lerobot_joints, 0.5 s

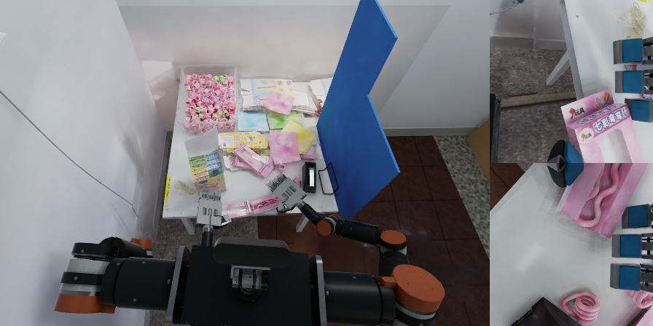R joints 146 -70 -14 73 -71 -33 -57, 465 -145 34, 15 -19 -97, -97 -19 -11, 47, tips -99 -57 141, -113 -132 143, -76 -133 135, -49 -146 130. L joints -96 -96 -12 77 -100 80 -80, 355 165 47, -1 23 -97, 85 52 11, 55, tips -100 57 140, -114 138 143, -77 138 136, -47 148 130. Camera -85 13 1311, 50 2 -86, 6 -100 2
{"right_j1.pos": 145.6, "right_j2.pos": -70.4, "right_j3.pos": -14.5, "right_j4.pos": 73.3, "right_j5.pos": -70.7, "right_j6.pos": -33.4, "right_j7.pos": -57.2, "right_grip.pos": 33, "right_thumb_x.pos": -98.9, "right_thumb_y.pos": -57.3, "right_thumb_z.pos": 141.0, "right_index_x.pos": -113.0, "right_index_y.pos": -131.5, "right_index_z.pos": 142.8, "right_middle_x.pos": -76.4, "right_middle_y.pos": -132.5, "right_middle_z.pos": 134.5, "right_ring_x.pos": -49.0, "right_ring_y.pos": -146.4, "right_ring_z.pos": 130.2, "left_j1.pos": -96.1, "left_j2.pos": -96.1, "left_j3.pos": -12.4, "left_j4.pos": 77.0, "left_j5.pos": -99.9, "left_j6.pos": 79.7, "left_j7.pos": -79.6, "left_grip.pos": 38, "left_thumb_x.pos": -100.5, "left_thumb_y.pos": 56.9, "left_thumb_z.pos": 140.3, "left_index_x.pos": -113.7, "left_index_y.pos": 138.4, "left_index_z.pos": 142.8, "left_middle_x.pos": -76.6, "left_middle_y.pos": 138.0, "left_middle_z.pos": 136.5, "left_ring_x.pos": -47.0, "left_ring_y.pos": 148.2, "left_ring_z.pos": 130.4}

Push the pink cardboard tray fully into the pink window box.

{"right_j1.pos": 146.0, "right_j2.pos": -70.5, "right_j3.pos": -14.7, "right_j4.pos": 72.9, "right_j5.pos": -71.6, "right_j6.pos": -32.9, "right_j7.pos": -55.9, "right_grip.pos": 32, "right_thumb_x.pos": -99.7, "right_thumb_y.pos": -57.6, "right_thumb_z.pos": 140.8, "right_index_x.pos": -113.5, "right_index_y.pos": -132.3, "right_index_z.pos": 143.0, "right_middle_x.pos": -76.4, "right_middle_y.pos": -132.6, "right_middle_z.pos": 134.6, "right_ring_x.pos": -48.5, "right_ring_y.pos": -145.6, "right_ring_z.pos": 129.8, "left_j1.pos": -96.3, "left_j2.pos": -96.7, "left_j3.pos": -12.6, "left_j4.pos": 77.2, "left_j5.pos": -100.4, "left_j6.pos": 79.7, "left_j7.pos": -77.4, "left_grip.pos": 37, "left_thumb_x.pos": -100.7, "left_thumb_y.pos": 56.8, "left_thumb_z.pos": 140.4, "left_index_x.pos": -114.1, "left_index_y.pos": 139.1, "left_index_z.pos": 142.9, "left_middle_x.pos": -76.6, "left_middle_y.pos": 138.0, "left_middle_z.pos": 136.5, "left_ring_x.pos": -47.0, "left_ring_y.pos": 148.2, "left_ring_z.pos": 130.4}
